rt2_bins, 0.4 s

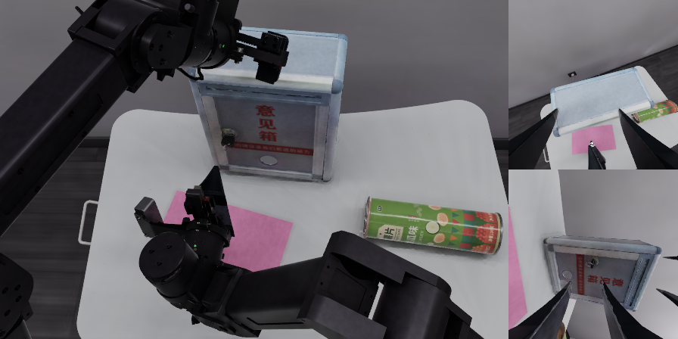R 356 112 143, 98 -11 -16, 16 3 99, 43. L 462 65 327, 62 -27 -73, -40 -92 0, 87. Camera -4 -1 845, 48 7 -88, 2 -100 -7

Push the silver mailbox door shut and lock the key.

0 128 128 128 127 128 128 126 128 127 129 128 128 128 1
